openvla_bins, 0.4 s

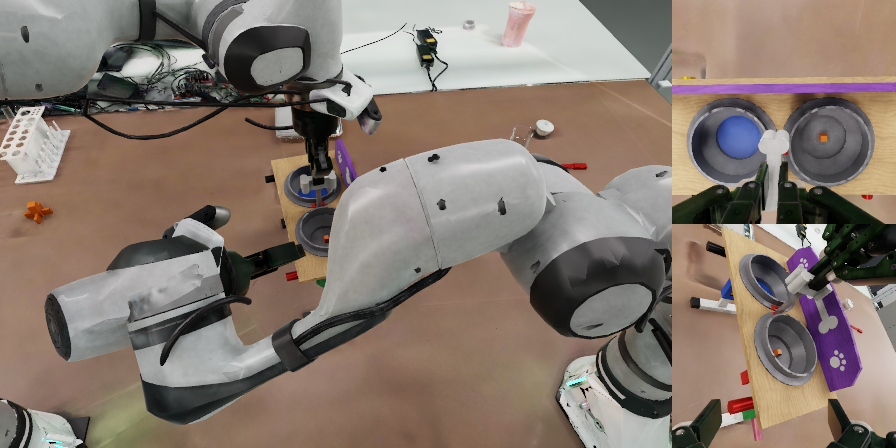R -89 58 716, 52 -14 84, 77 -36 -53, 88. L -34 -89 793, 0 63 78, 25 76 -61, 12. Camera 857, 0 -62 -79

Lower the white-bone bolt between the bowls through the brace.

128 128 128 128 128 128 255 128 132 133 128 128 128 1
